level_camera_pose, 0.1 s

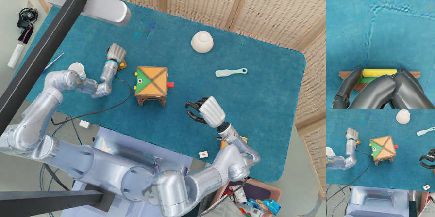R 94 955 295, -93 36 6, -29 -82 49, 17, tips -19 92 113, -40 107 143, -39 76 93, -50 75 74, -64 75 60. L -245 1206 636, -16 98 8, 43 -1 90, 56, tips 14 87 131, 34 130 151, 30 72 85, 43 78 70, 57 75 56. Camera 1224, 0 95 30, 100 0 0
R523739324407536506471418549017t500500500i500500500m500500500r500500500l500500500 L439801409484598508543499590056t500500500i500500500m500500500r500500500l500500500

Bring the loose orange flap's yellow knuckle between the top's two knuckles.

R523739324407536505471418549021i500499500 L440803408485598508543500590063
